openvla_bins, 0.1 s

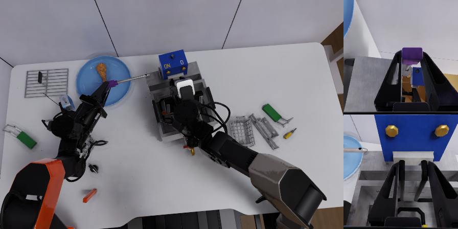R 17 -94 704, -24 -80 55, 97 -24 7, 33. L -197 -85 737, 41 -85 33, -3 -38 -93, 21. Camera 837, 0 -27 -96

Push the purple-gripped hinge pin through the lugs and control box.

128 128 130 128 128 128 0 128 128 128 128 128 128 0
